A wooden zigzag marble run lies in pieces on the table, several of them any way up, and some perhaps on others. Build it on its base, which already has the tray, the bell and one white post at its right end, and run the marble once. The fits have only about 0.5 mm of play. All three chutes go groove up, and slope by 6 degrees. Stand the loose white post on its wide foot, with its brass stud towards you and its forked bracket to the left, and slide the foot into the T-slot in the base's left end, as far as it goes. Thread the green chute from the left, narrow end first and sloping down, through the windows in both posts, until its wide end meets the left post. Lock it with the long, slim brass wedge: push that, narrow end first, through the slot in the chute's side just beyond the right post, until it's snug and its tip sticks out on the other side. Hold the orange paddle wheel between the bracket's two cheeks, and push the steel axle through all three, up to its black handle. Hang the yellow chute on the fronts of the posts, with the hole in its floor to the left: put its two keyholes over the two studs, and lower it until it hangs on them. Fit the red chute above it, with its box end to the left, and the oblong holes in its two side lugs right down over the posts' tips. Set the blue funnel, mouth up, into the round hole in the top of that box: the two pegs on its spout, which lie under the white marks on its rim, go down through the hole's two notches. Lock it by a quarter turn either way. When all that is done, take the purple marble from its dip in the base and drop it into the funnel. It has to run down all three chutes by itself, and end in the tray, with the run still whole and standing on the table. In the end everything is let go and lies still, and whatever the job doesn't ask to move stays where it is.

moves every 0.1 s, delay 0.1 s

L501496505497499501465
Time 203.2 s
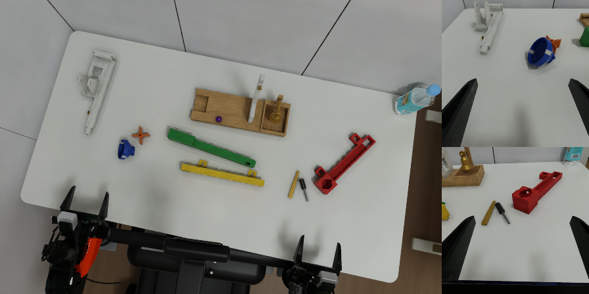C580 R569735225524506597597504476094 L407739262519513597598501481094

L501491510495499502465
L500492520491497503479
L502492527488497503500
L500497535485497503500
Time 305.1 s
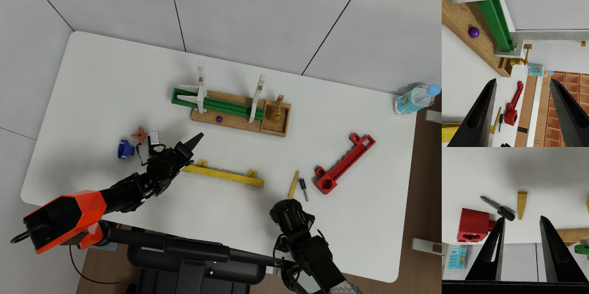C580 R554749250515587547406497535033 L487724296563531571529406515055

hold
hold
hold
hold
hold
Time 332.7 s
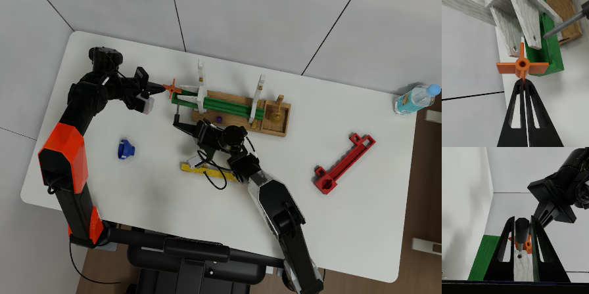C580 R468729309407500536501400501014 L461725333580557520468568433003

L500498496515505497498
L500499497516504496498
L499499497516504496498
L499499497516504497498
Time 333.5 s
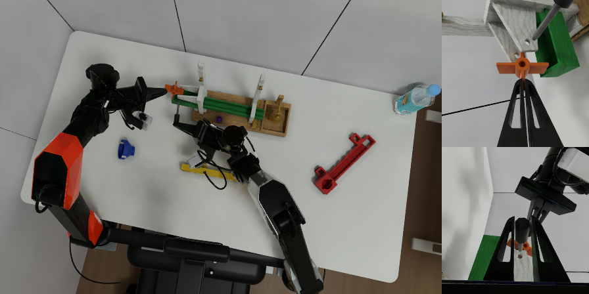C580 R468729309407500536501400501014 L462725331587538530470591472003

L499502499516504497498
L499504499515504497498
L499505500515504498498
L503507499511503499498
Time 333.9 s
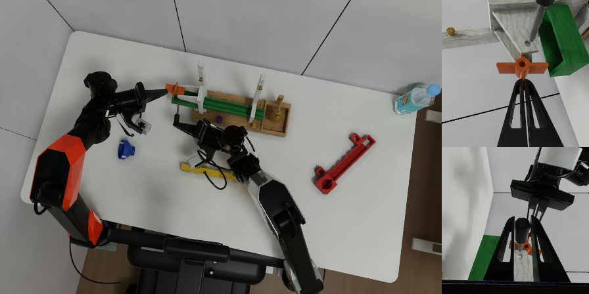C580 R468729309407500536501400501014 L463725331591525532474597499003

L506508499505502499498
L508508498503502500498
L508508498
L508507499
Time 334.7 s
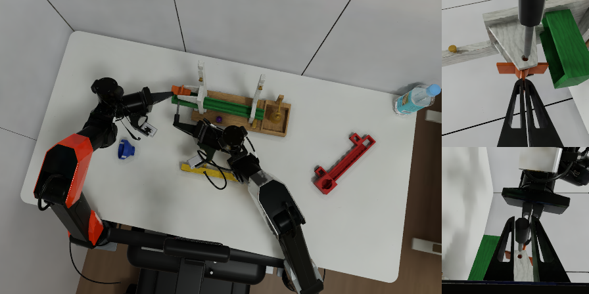C580 R468729309407500536501400501014 L467727330592522532475597507003

L501503500
L500503500
L500503501
L500503500
L500502500
hold
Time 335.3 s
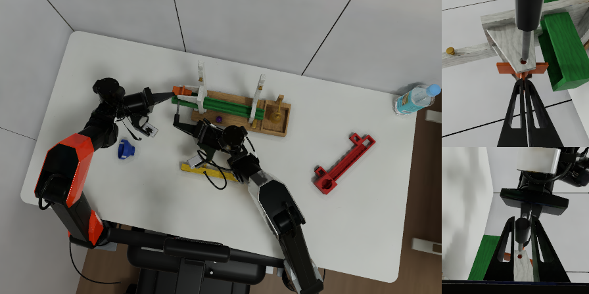C580 R468729309407500536501400501014 L467727330592522532474596506003

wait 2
R499500501500502500490
R499500501500503500490
R499500501500503499490
R498500501500503499490
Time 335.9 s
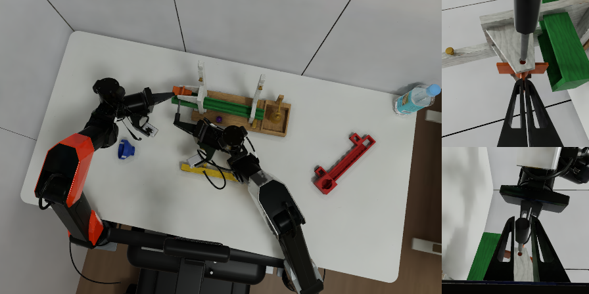C580 R468729310408500539500400500014 L467728330592522532474596506003

R498500500500503499490
R498499500500504499490
R498498500500504499490
R498497500
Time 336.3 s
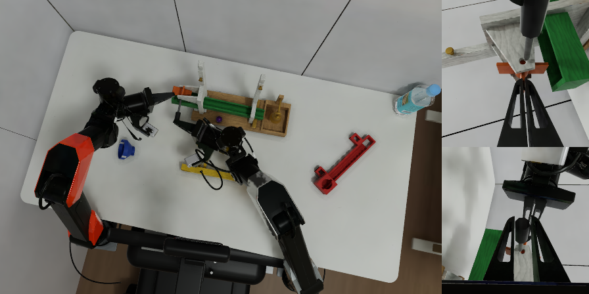C580 R468730311410502544498400501014 L467728330592522532474596506003

R499496499
R499497499
R499498499
R499497499
R499497499
R499497499
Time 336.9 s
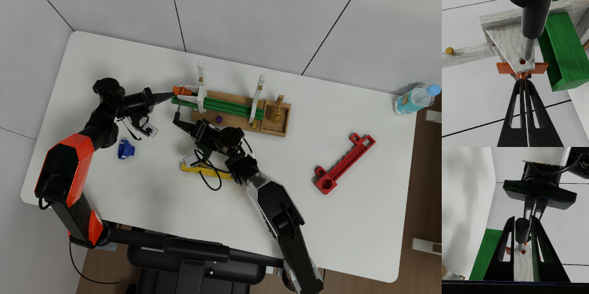C580 R468730311410502544498400501014 L467728330592522532474596506003

hold
hold
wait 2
R500499500500501501490
R500498500
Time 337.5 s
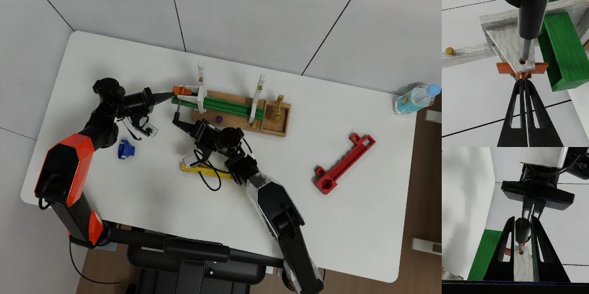C580 R467729311411502545498400501014 L467728330592522532474596506003

hold
hold
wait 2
R501500499
R500501499
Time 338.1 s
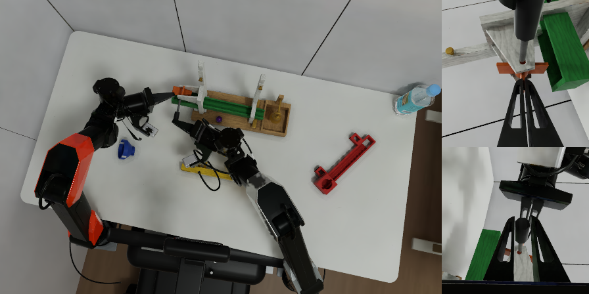C580 R467729310411501545499400500014 L467728330592522532474596506003

R500502501
R501502503
R501502504
R501502504
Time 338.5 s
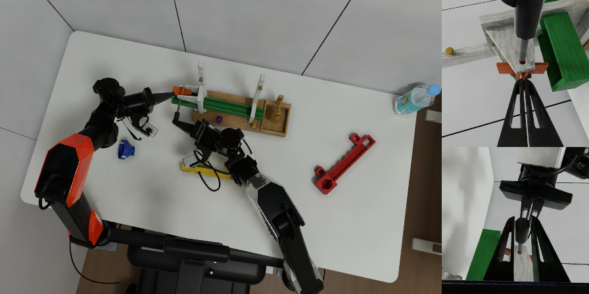C580 R467728310411501545499400500014 L467728330592522532474596506003

R503503503
R504503503
R504504503
R502505502
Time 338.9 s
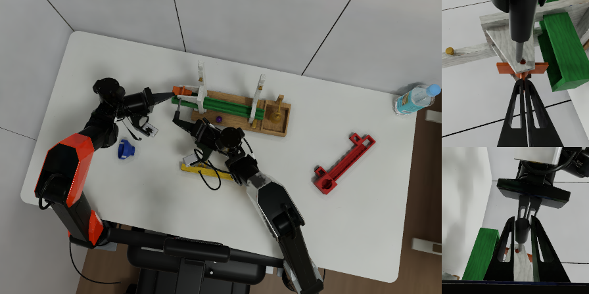C580 R468728311411500545499400499014 L467728330592522532474596506003

R500505502
R498505502
R499504502
R499501502
R501501502
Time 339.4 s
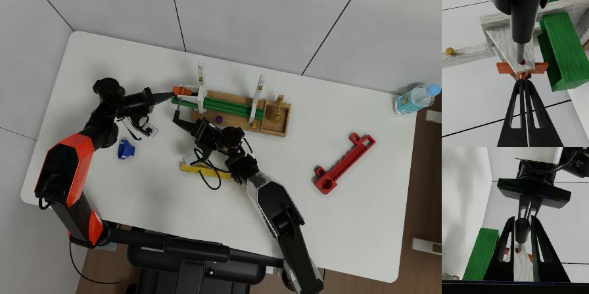C580 R468728311411500545499400499014 L467728330592522532474596506003

R503500502
R503501502
R504502502
R504503502
R503504503
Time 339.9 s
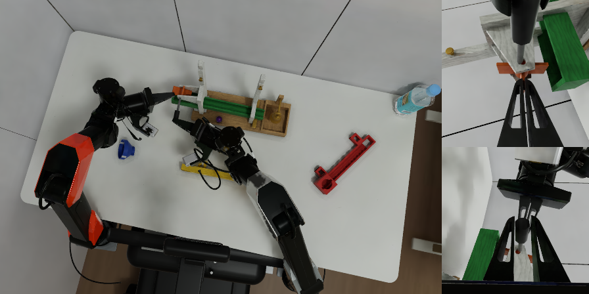C580 R467728311410501545499400500014 L467728330592522532474596506003

R502504504
R501503505
R502504506
R503503508
R503504507
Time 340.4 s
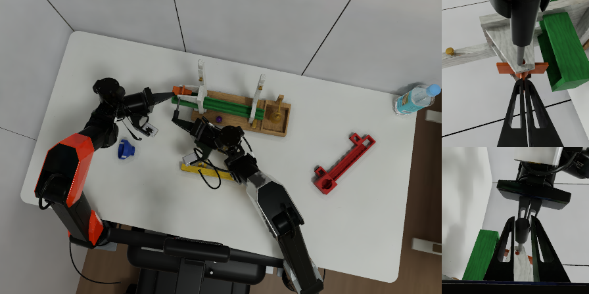C580 R467728311410501543499400500014 L467728330592522532474596506003

R504504507
R505504506
R505504506
R505504506
R505504506
R504504506
R504504506
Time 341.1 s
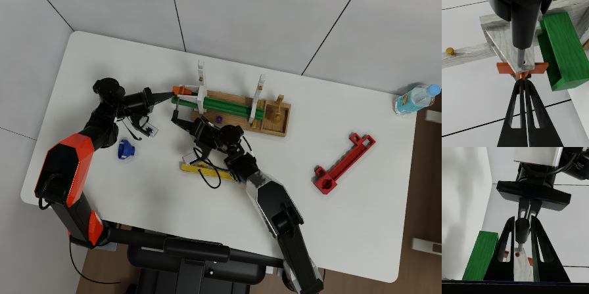C580 R467728312410500543499400500014 L467728330592522532474596506003

R504503505
R504503504
R504503504
R504503504
R504503504
R504503504
R504503504
R504503504
R504503504
R504503504
R504503503
R502502500
R501501496
R501500494
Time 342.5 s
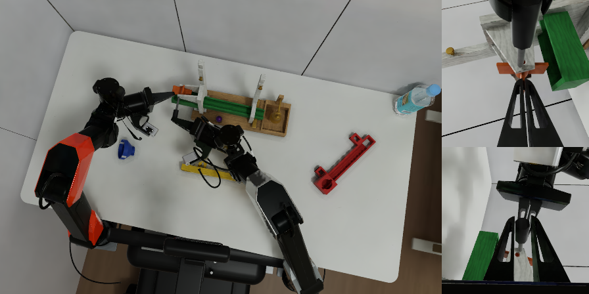C580 R467728312410500543500400499014 L467728330592522532474596507003

R500499495
R498498493
R496496489
R493497485500497501490
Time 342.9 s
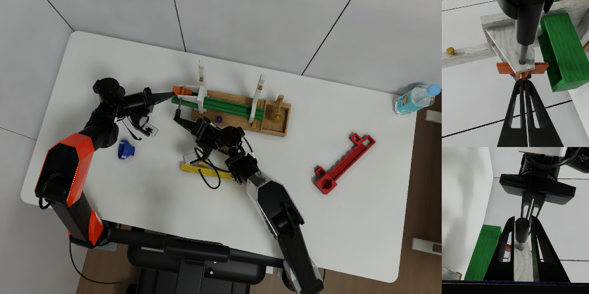C580 R469729312412501547499400500014 L467728330592522531475597507003

R492497487500496501490
R492496490500496501490
R492496490501496500490
R492496490501497500490
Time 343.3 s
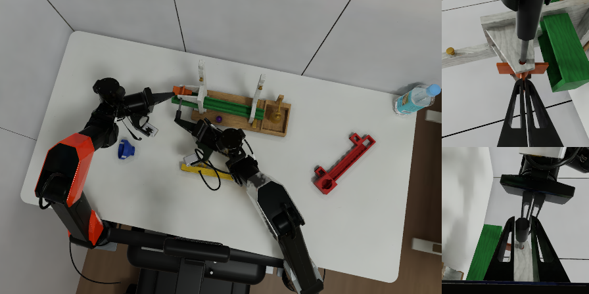C580 R469729312412501547500400500014 L467728330592522531475597507003

R492496490500497500490
R492496490500496501490
R493496492501497501490
R495497494
R497497496
R499498498
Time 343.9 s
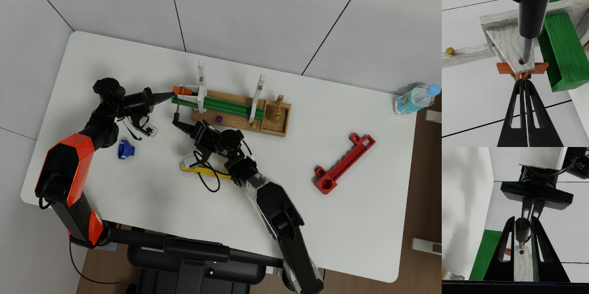C580 R467729310411501545500400501013 L467728330592522532475597506003

R500497500
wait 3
R500500501500501499490
R501500501500502499490
R501500501499503499490
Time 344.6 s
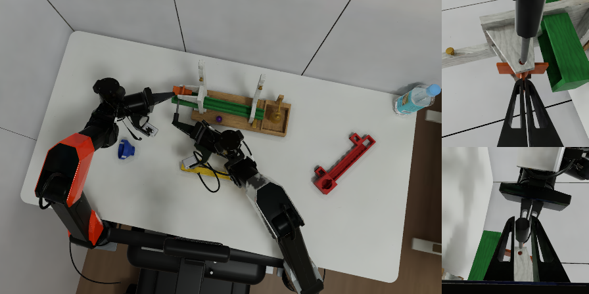C580 R467729310411500546500400500013 L467728330592522532475597506003

R500500501
R500501501500503499490
R501502502500503499490
R500502501
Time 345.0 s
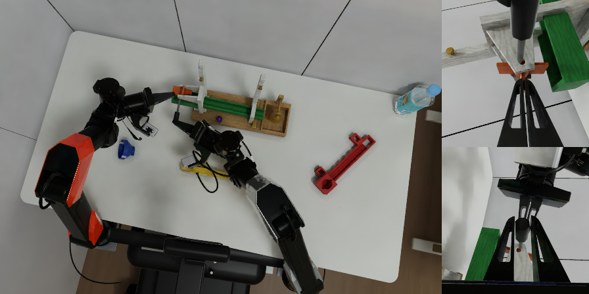C580 R468728310413501549499400500013 L467728330592522532475597506003

hold
hold
hold
hold
R500502501499501499490
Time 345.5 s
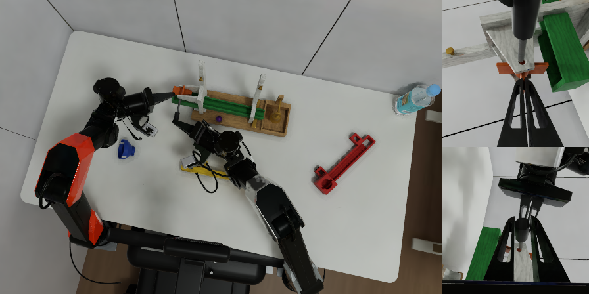C580 R468728310413501549499400500013 L467728330592522532475597506003

hold
hold
hold
hold
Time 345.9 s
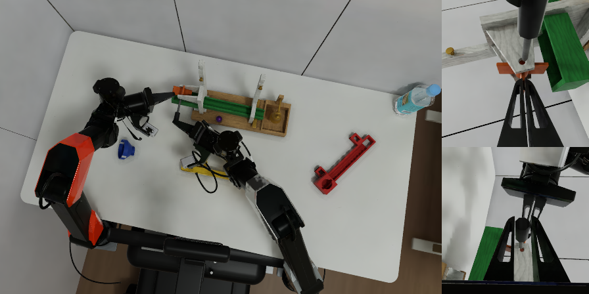C580 R468729310413502550498400501013 L467728330592522532475597506003

R500499500
R500499499
R501499501
R501501504
R502502504
R502501504
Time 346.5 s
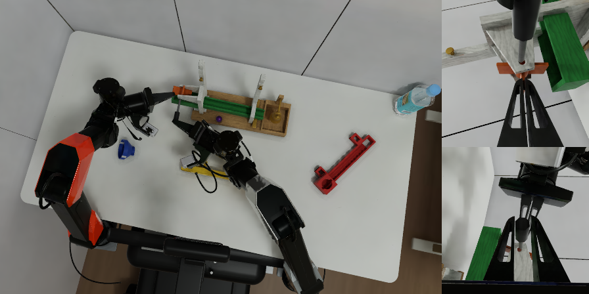C580 R468728311413502550498400501013 L467728330592522532475597506003

R503503504
R505503503
R504502502
R502500502
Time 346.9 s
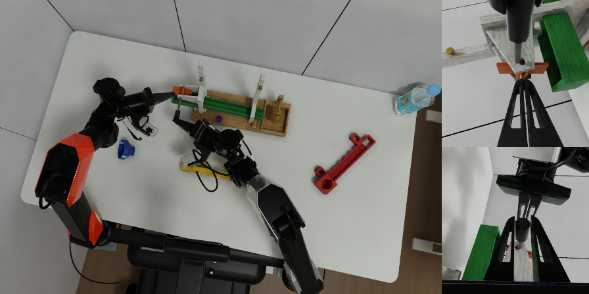C580 R468728311413502550498400501013 L467728330592522532475597506003

R499501502
R497502502
R497503502
R498505503
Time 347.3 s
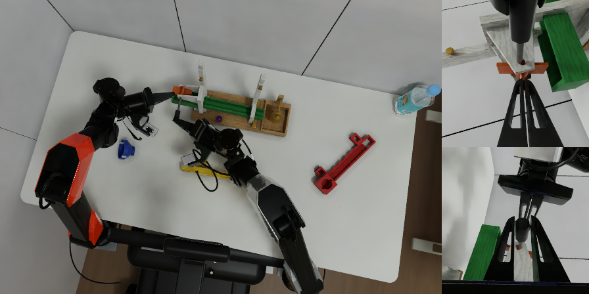C580 R468728312413503550498400502013 L467728330592522532475596506003

R501506502
R504507502
R505505501
R506503502
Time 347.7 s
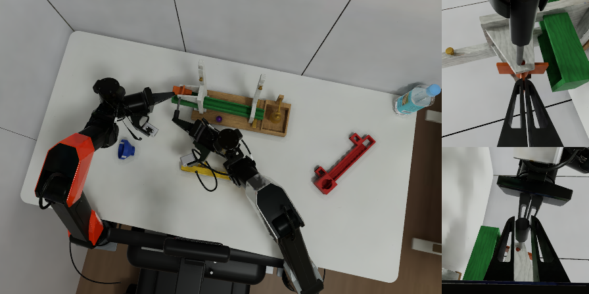C580 R468728312413502550498400501013 L467728330592522532474596506003

R504500502
R501499502
R499499503
R498501503
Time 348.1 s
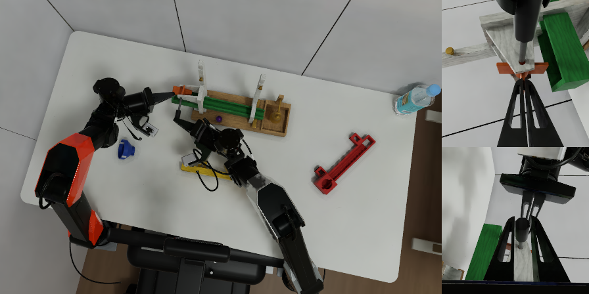C580 R468729312413503550498400502013 L467728330592522532474596506003

R500502505
R501502506
R501502504
R501501503
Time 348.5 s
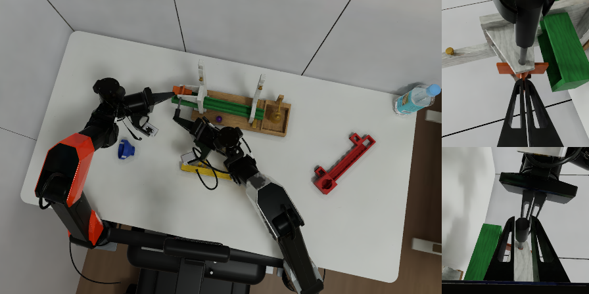C580 R468729313413503550498400502013 L467728330592522532474596506003

R501501502
R501501502
R501501502
R501501502
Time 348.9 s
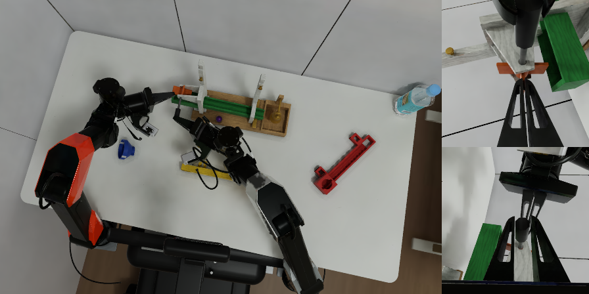C580 R468729313413503550498400502013 L467728330592522532474596506003

R501501502
R501501502
R501501501
R501501501
R501501501
R501501501
hold
R502501505
R503501509
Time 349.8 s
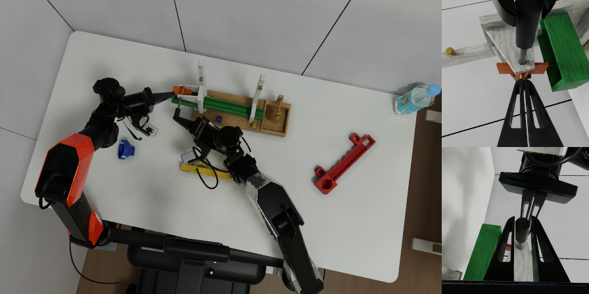C580 R468729314413502550498400501013 L467728330592522532475596506003

R502501510
R503500511
R501500506
R501499504
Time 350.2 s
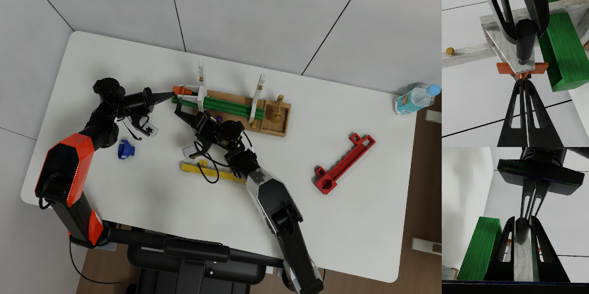C580 R469729318413502550498400501013 L467728330592522532475596507003

R500499505
R500499506
R501499506
R501500505
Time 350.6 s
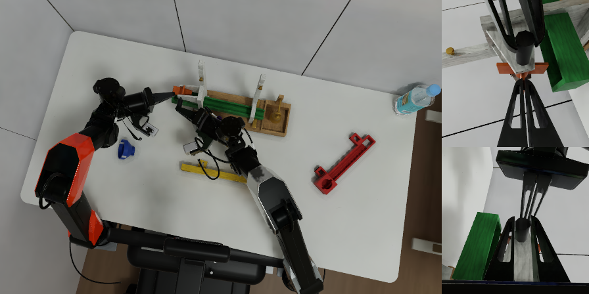C580 R470729320414502550498400501013 L468728330592522532475596507003

R500499505
R500499502
hold
hold
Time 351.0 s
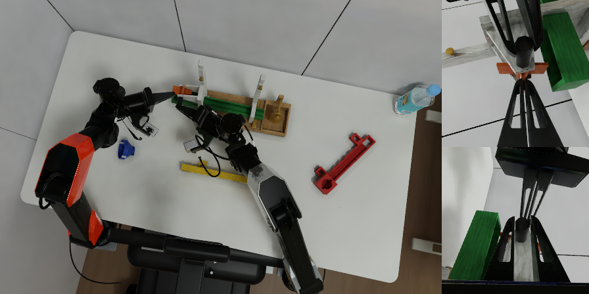C580 R470729322413502549498400501014 L467728330592522532474596507003

hold
R500500501500500500523 L500500500500500499520
R500500501500500500523 L500500500500500499520
R500501500500500500517 L500502500499499500513
R497500497
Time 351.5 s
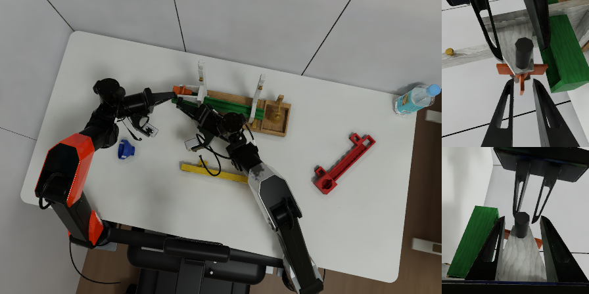C580 R471729323414502551498400501034 L467728330592522531475597506021

R497500497
R498499497
R498499497
R503499495 L494498499
R508499493 L490496497
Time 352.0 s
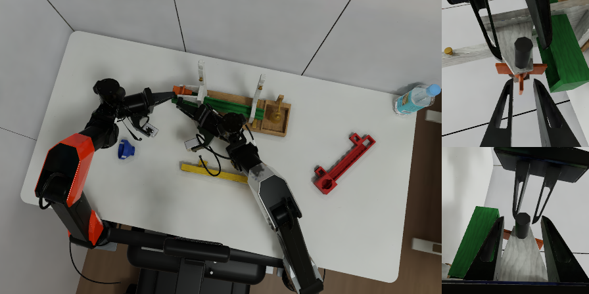C580 R471729322414503550498400501035 L467728330592522532475597505021

R510498494 L489494497
R510496496 L489494497
R510497497 L490496497
R509498496 L491497497
